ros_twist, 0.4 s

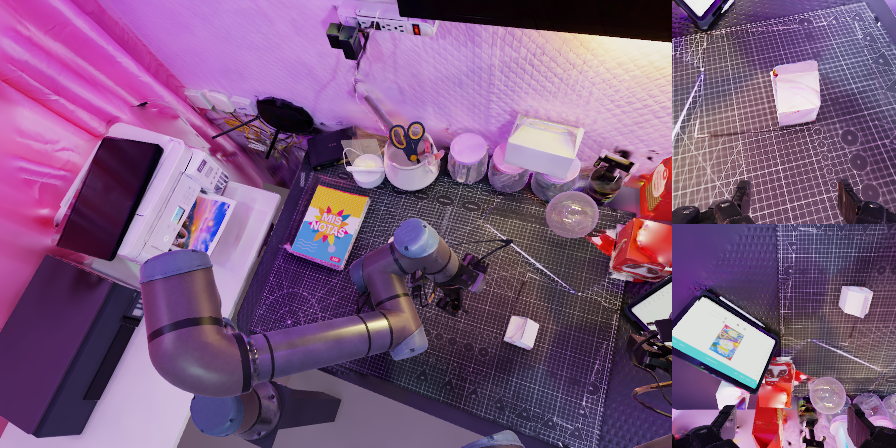R 374 -425 419, 47 -1 -88, 3 100 0, 88. L 431 -115 113, -7 -40 -92, -97 25 -4, 72. Camera 192 -152 1210, 27 35 -90, 33 -91 -25

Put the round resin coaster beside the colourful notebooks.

right_twist: {linear: {x: 0.000, y: 0.000, z: 0.000}, angular: {x: 0.00, y: 0.00, z: 0.00}}
right_gripper: {position: 0.088}
left_twist: {linear: {x: 0.000, y: -0.002, z: -0.001}, angular: {x: 0.00, y: 0.01, z: 0.00}}
left_gripper: {position: 0.088}
